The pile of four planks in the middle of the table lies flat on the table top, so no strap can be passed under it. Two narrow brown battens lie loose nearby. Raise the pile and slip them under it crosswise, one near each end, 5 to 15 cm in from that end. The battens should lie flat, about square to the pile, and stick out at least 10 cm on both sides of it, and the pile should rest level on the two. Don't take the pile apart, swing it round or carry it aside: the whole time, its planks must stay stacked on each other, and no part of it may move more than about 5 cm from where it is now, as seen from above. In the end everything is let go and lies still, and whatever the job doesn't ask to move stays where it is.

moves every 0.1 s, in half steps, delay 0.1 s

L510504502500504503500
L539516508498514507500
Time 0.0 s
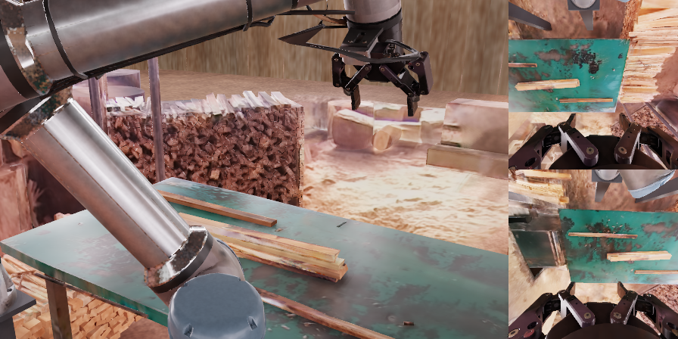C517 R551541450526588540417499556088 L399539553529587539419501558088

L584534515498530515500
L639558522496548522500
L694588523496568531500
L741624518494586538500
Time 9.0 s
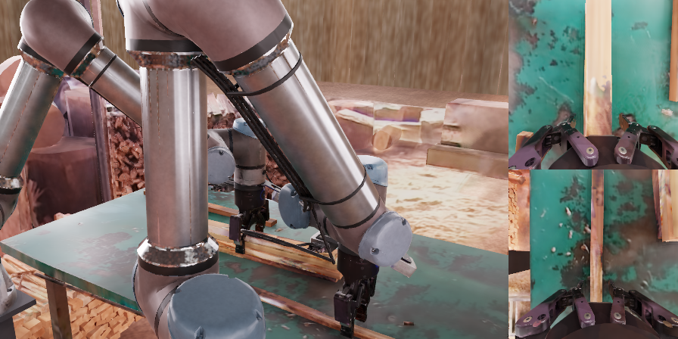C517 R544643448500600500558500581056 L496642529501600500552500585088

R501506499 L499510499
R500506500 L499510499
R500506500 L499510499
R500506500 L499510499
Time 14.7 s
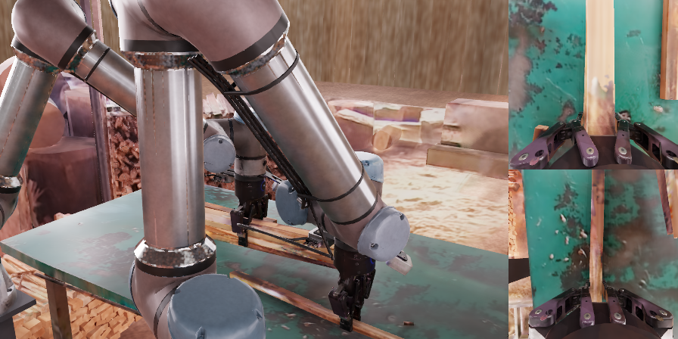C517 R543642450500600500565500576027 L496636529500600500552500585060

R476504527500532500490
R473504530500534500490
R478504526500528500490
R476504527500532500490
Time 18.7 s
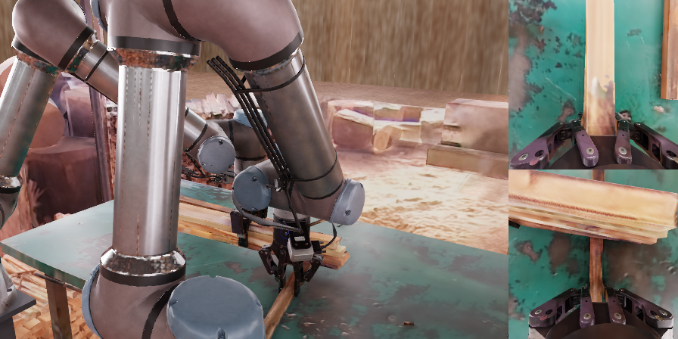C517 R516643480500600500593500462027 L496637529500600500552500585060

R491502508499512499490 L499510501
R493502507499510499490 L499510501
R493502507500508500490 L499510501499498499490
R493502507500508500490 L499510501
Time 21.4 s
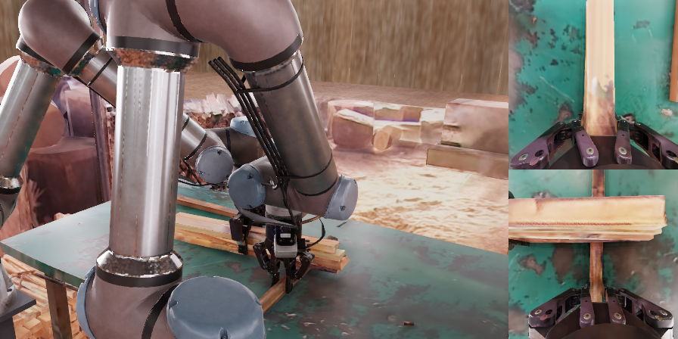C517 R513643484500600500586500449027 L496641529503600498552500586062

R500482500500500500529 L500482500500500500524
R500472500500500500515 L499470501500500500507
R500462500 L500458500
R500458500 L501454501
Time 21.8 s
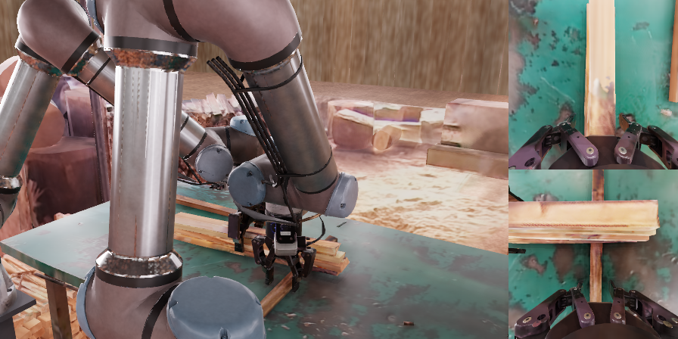C517 R513641484500600500586500449057 L495640529502600498551500586088

R500454500500500500531 L500450500
R500454500500500500531 L500448500
R500452500500500500531 L500446500
R499454499500500500531 L501448501
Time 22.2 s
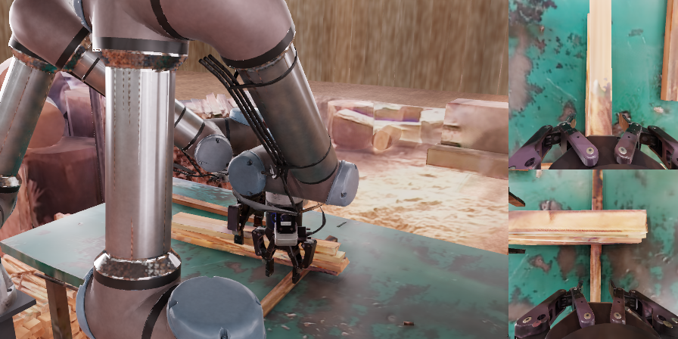C517 R513636484500600500586500449060 L495635529502600498551500586088

R499452499500500500525 L501448501
R499452499500500500510 L501448501
R500450500 L501448501
R500452500 L500448500
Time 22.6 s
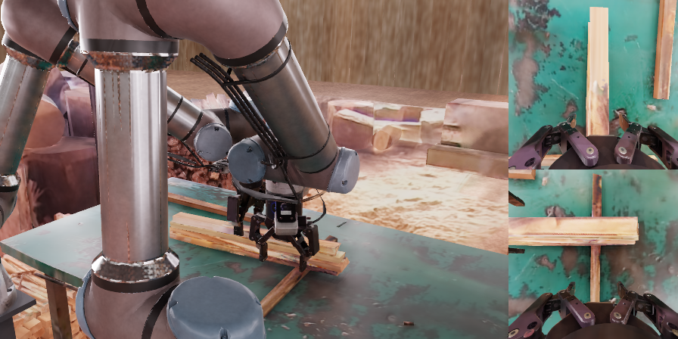C517 R513630484500600500586500449088 L495629529502600498551500586088

R501464499 L501460499
R501476499 L501472499
R501486499 L503482500
R500494500 L503488500
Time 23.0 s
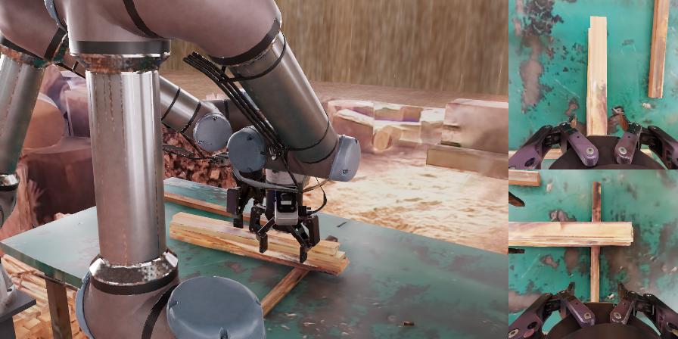C517 R513626484500600500586500449088 L495625529502600498551500586088

L503492500
L501494499
L501496499
hold
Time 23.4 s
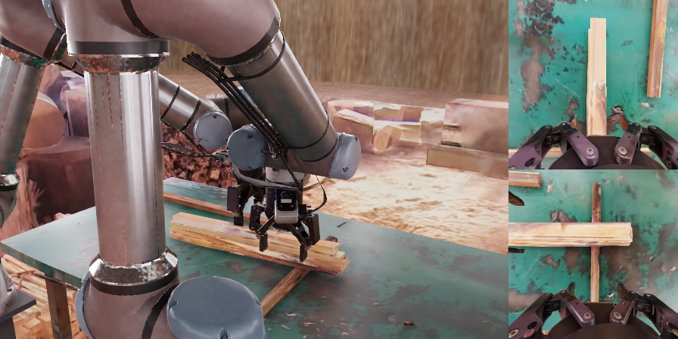C517 R513625484500600500586500449088 L495624529502600498551500586088

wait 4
L479502519499500499500
L429506565495500494500
L356510618489500488500
L280514659484500482500
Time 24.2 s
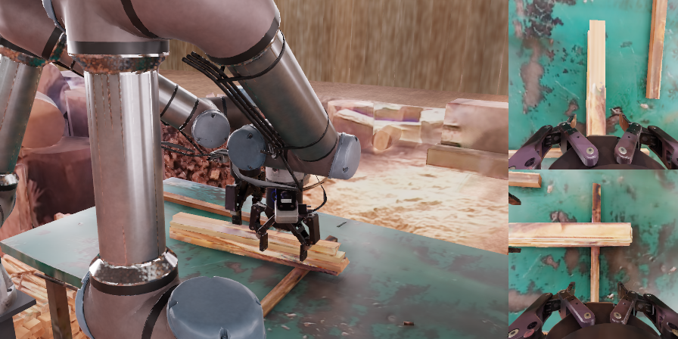C517 R513625484500600500586500449088 L492624532503600498552500586088

L308512634487500485500
L276512631488500481500
L277512608491500478500
L301512587494500481500
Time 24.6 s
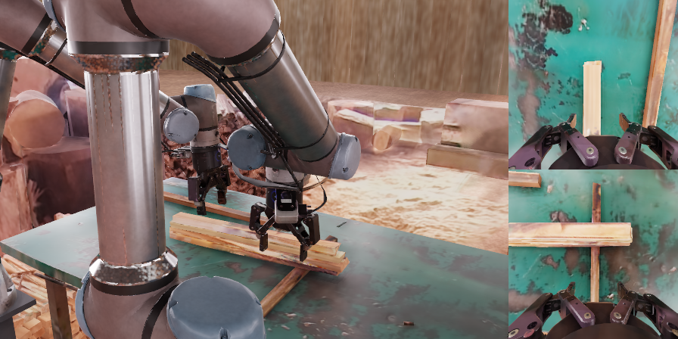C517 R513625484500600500586500449088 L469625549510599492552502586088

L353508558495500486500
L408506532498500491500
L450504516
L474502507
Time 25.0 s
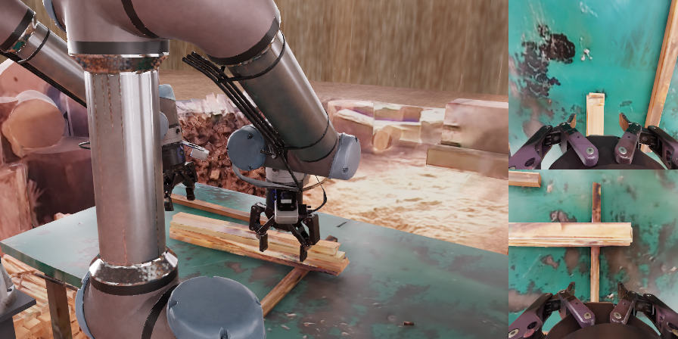C517 R513625484500600500586500449088 L449626558517598489552500586088

L487502504
L493502501
hold
hold
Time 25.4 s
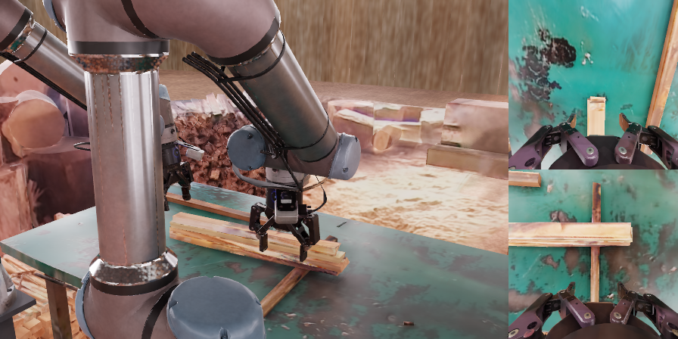C517 R513625484500600500586500449088 L447626558517598489552500586088

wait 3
R501498504
R505494520500494500500
R511486544500486500500
R516478577500476500500
R519472610500464500500
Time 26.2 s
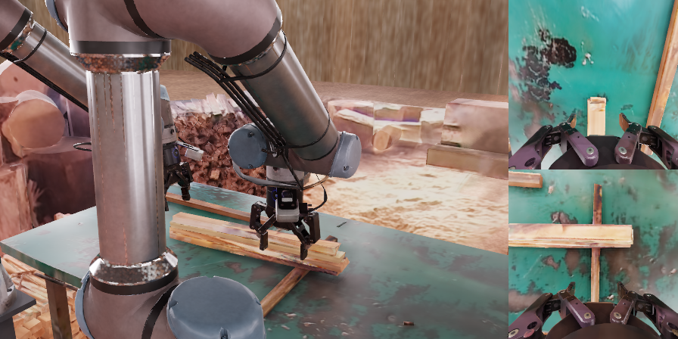C517 R514625486500600500587500450088 L447626558517598489552500586088

R520466644500454500500
R519464672500444500500
R512464697500436500500
R504468718500428500500
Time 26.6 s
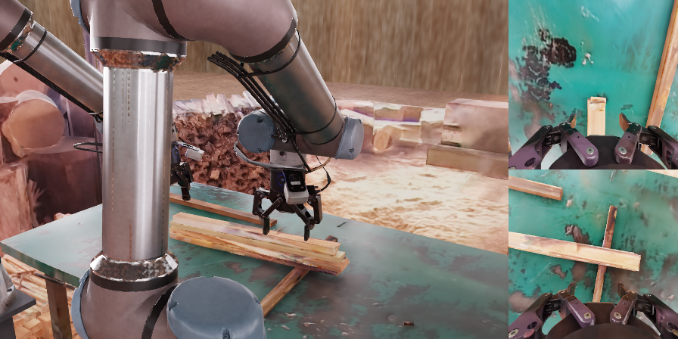C517 R516621502500600500594500467088 L447626558517598489552500586088

R490474736500422500500
R476482747500418500500
R460490753500414500500
R443502752500412500500
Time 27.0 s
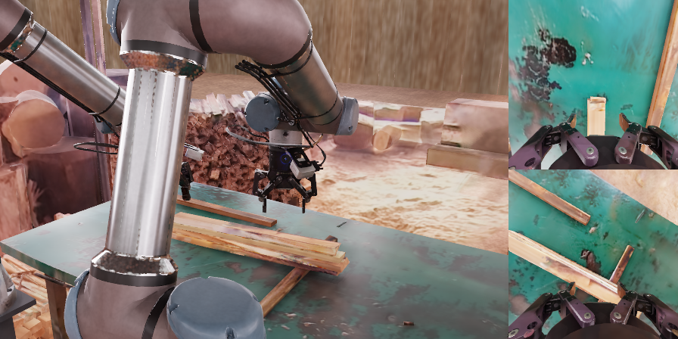C517 R516617529500600500600500498088 L447626558517598489552500586088

R426512746500410500500
R411522735500410500500
R398532720500412500500
R387538703500416500500
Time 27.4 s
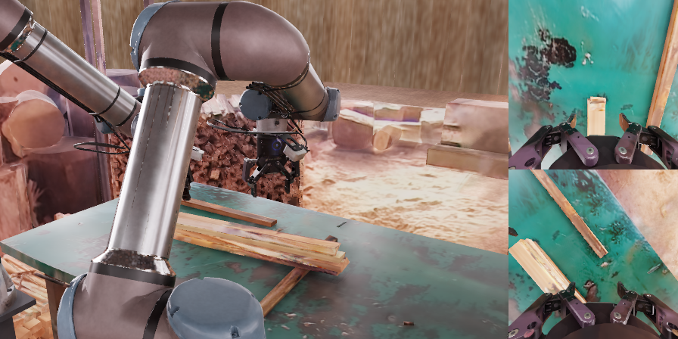C517 R508618559500600500594500534088 L447626558517598489552500586088

R380544683500420500500
R376548658500424500500
R380550636500432500500
R387548611500438500500
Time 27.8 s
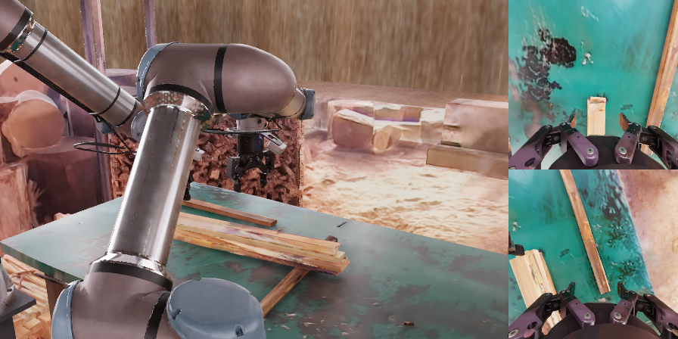C517 R495623582500600500577500564088 L447626558517598489552500586088

R401544587500448500500
R418536567500458500500
R440528547500470500500
R460518528500480500500
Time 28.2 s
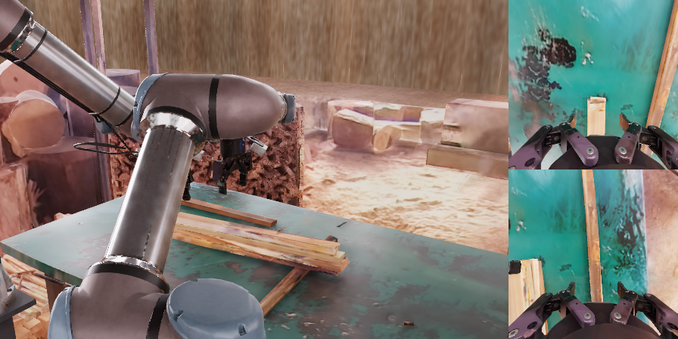C517 R483628593501600500561500579088 L447626558517598489552500586088

R477512516500488500500
R487506509500494500500
R493504504
R496502504
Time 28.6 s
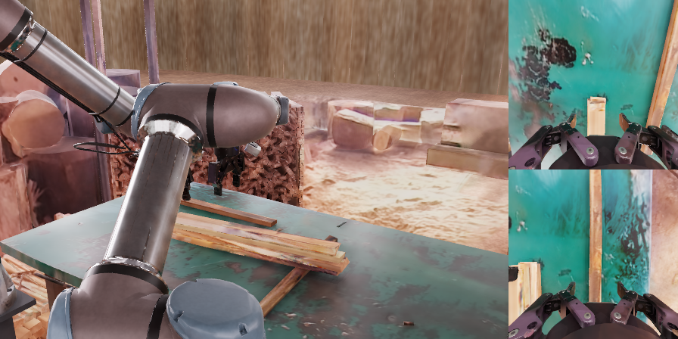C517 R479630596501600500556500583088 L447626558517598489552500586088

hold
hold
hold
hold
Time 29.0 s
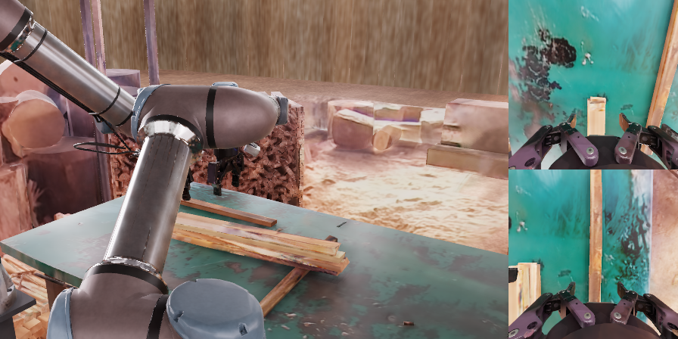C517 R479630596501600500555500583088 L447626558517598489552500586088

hold
hold
R501510499500500500479 L503512500
R501518499500500500479 L506524497
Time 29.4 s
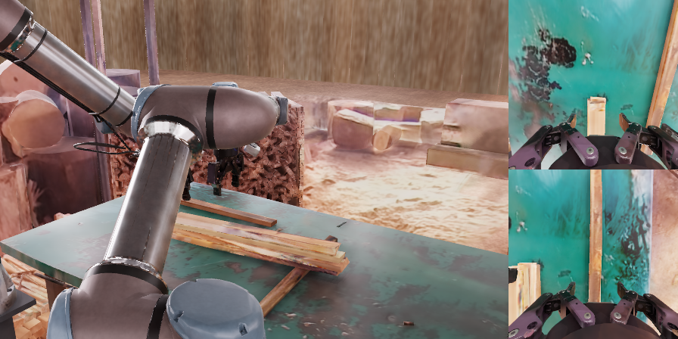C517 R479630596501600500555500583088 L447626558517598489552500586088

R500528500500500500479 L509534498
R500534500 L510540496500498500500
R500528500499500501486 L507534496
R500528500 L507532496
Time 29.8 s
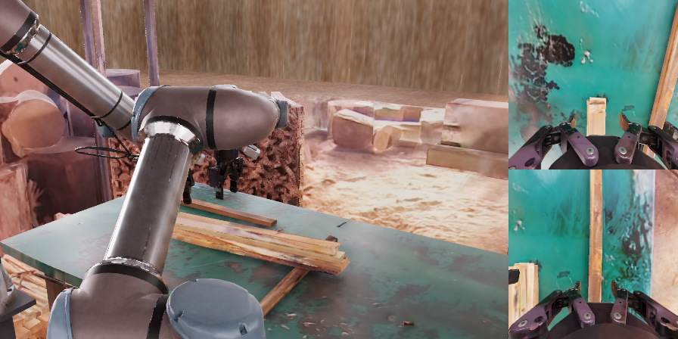C517 R479632596501600500555500583067 L448630558517598489551500586088

R499526499 L504532496
R501526499 L504532496
R501526499 L504532496
R501526499 L506530497
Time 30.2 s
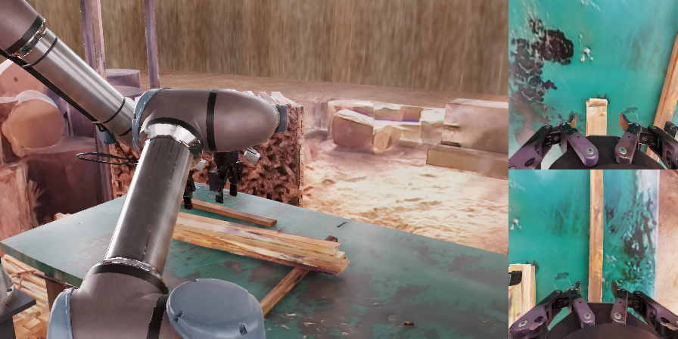C517 R478635597500600500555500583067 L448633558518598490551500586088

R501524499 L506528497
R501520499 L506524497
R501518499 L504522496
R501516499 L504520496
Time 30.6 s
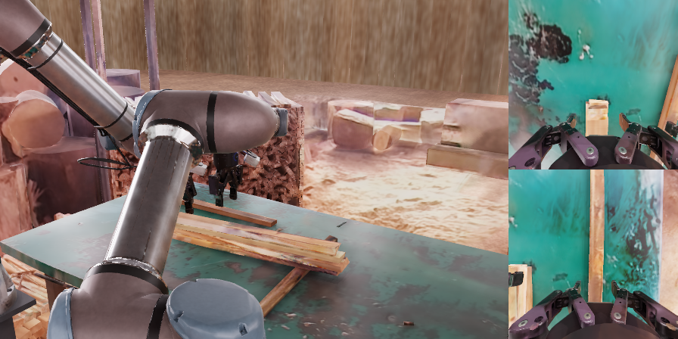C517 R478638596500600500555500583067 L449637558518598490551500586088

R501516499 L504518496
R501516499 L503518497
R501514499 L503516497
R501514499 L503516497
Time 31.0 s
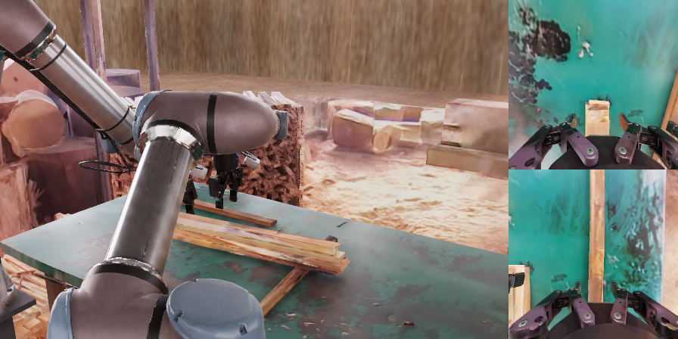C517 R478640596500600499555500583067 L449639557518598490551500586088

R501512499 L503514497
R501510499 L501512499
R501510499 L501512499
R501510499 L501510499
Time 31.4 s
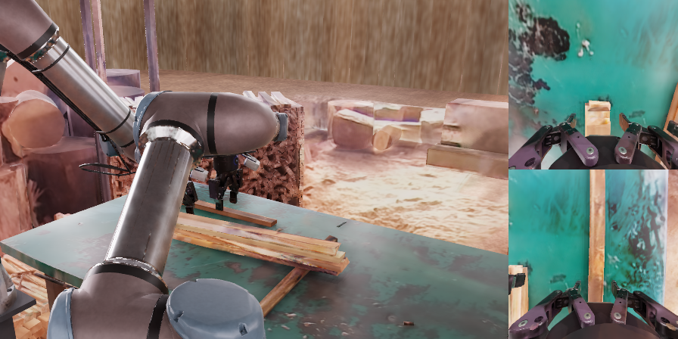C517 R478641596500600499555500583067 L450640557518598490551500586088

R501508499 L501510499
R501508499 L501510499
R503508500 L501510499
R503506500 L501510499
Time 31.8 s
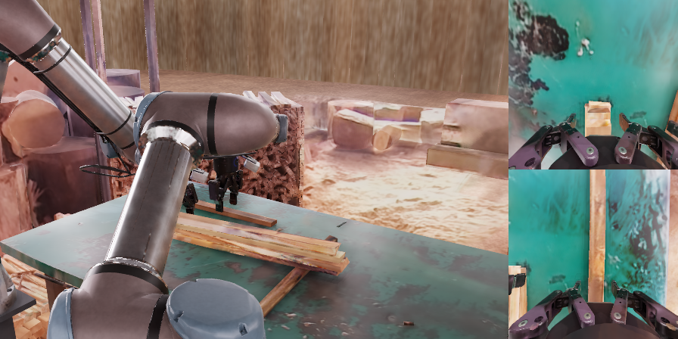C517 R478642596500600499555500583067 L450641557518598490551500586088

R503506500 L503510497
R503506500 L503508497
R503506500 L503508497
R501506499 L501508499
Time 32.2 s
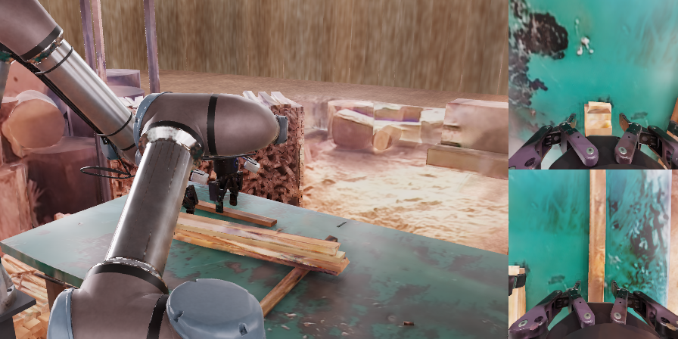C517 R478643596500600499555500583067 L450642557518598490551500586088

R501506499 L501508499
R501504499500500500460 L501506499500500500460
R501502499500500500460 L501504499500500500460
R501502499500500500460 L500502497500500500460
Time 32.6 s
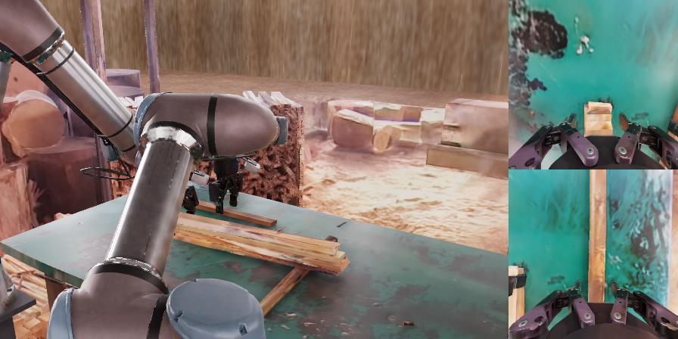C517 R478643596500600499555500583067 L450643557518598490551500586088

L499502499
R503500500500500500460 L499502499500500500460
R503498500500500500460 L500502500500500500460
R501492499500500500463 L500500500500500500460
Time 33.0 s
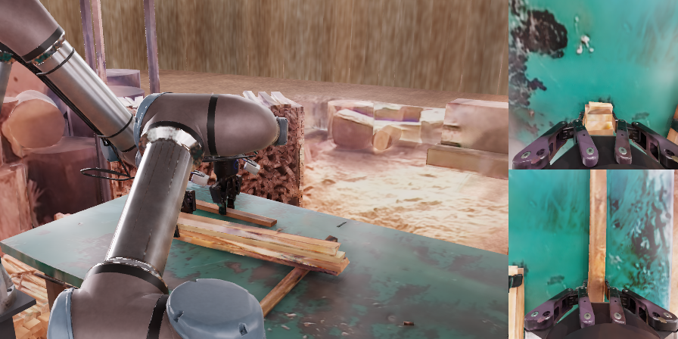C517 R478644596500600499555500583038 L450643557518598490551500586055

R501492499500500500463 L500500500500500500460
R501492499500500500463 L500500500500500500460
R500492500
R500492500
R500492500
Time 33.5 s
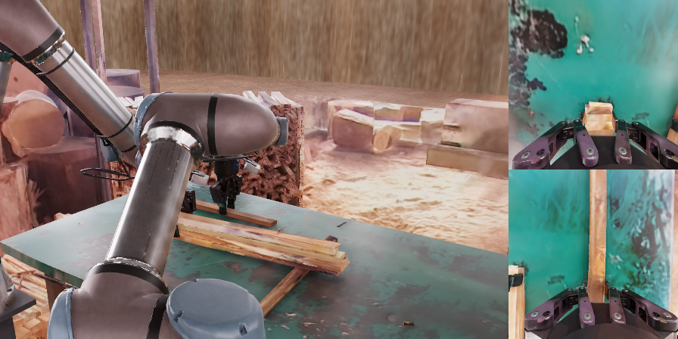C517 R479644596500600499555501583037 L450643557518598490551500586055

R500492503
R500494503
hold
hold
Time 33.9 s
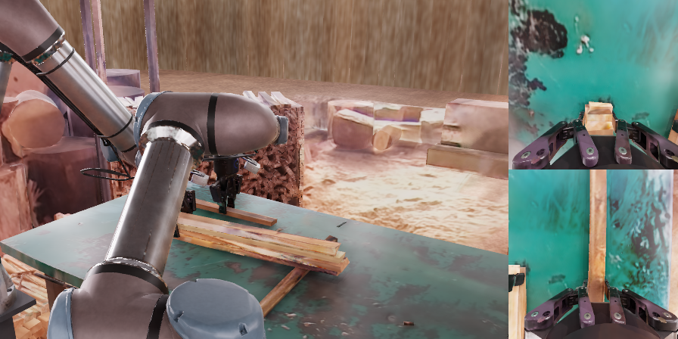C517 R479643596500600499555501583037 L450643557518598490551500586055

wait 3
R499504499
R499504499
R499504499
R499504499
R500504497
R500504497
hold
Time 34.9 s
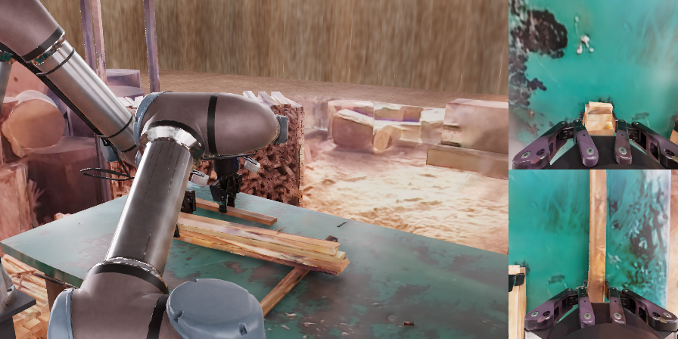C517 R479642596500600500555500583037 L450643557518598490551500586055

hold
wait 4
R500494503 L500492500501500501490
R500492503 L500486500501500504490
R500488503 L500480500
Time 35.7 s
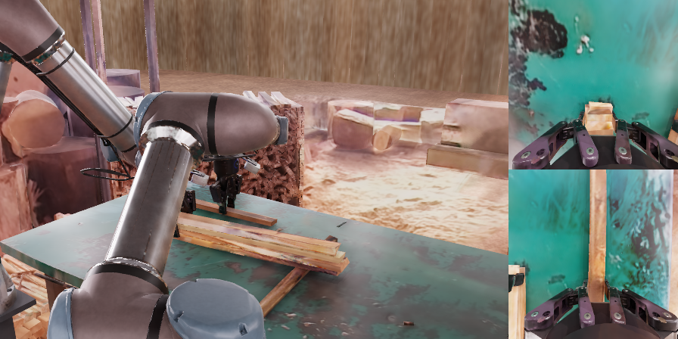C517 R479643596500600499555501583037 L450643557517598490551500586055

R501488501 L500474500503500506490
R500490500 L501476501
R500490500 L503476500504500504490
R500490500 L504476502
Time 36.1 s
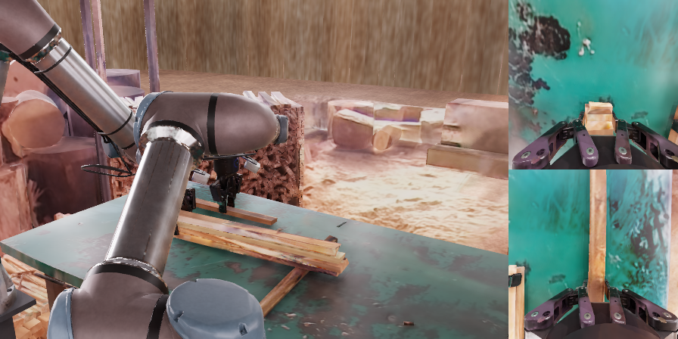C517 R479642596500600499555501583037 L450641556515598490551501586055

R500492500 L504476502504500504490
R500492500 L504478502
R500492500 L504478502
R500494500 L503480503503500503490
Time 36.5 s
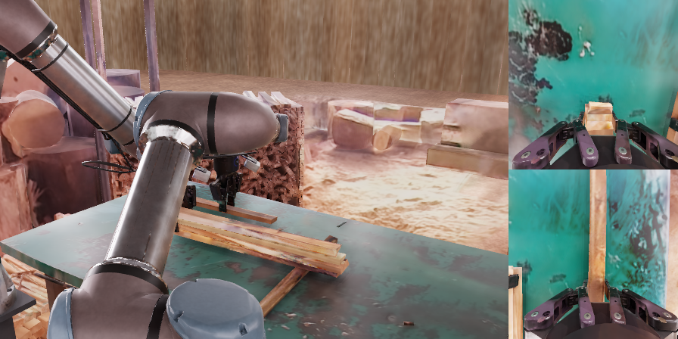C517 R479641596500600499555501583037 L450639556513599492551500586055

R500494500 L503480503
R500494503 L503482503503500503490
R500494503 L503482500
R500496503 L503484500503500503490
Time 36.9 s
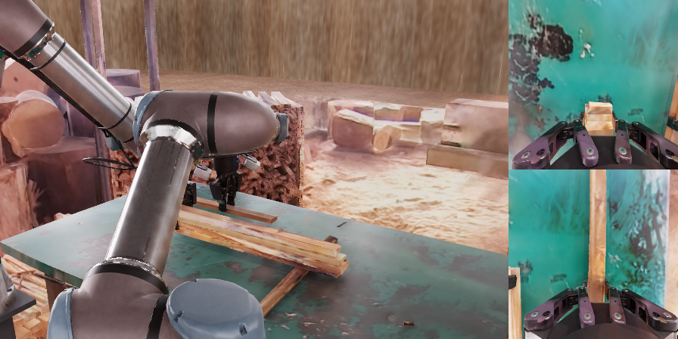C517 R479641596500600499555501583037 L450637556512599492551500586055

R500498500 L503486500
R500500500 L503486500
L503486503503500503490
R500500500 L503486503
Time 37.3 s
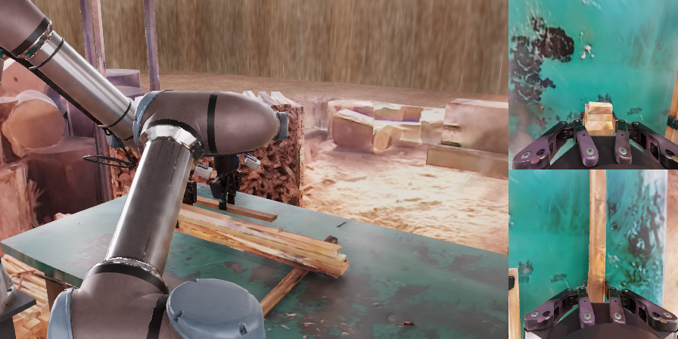C517 R479640596500600499555500583037 L450636556511599493551500586055

L503486503
L501488501
R500498500 L501488501503500503490
L503488500
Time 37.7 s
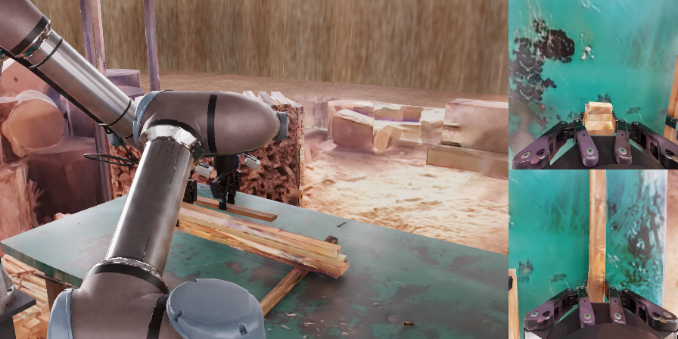C517 R479640596500600499555500583037 L450635556509599494551500586055

L503486500
L504488502
L503490503
L503492503
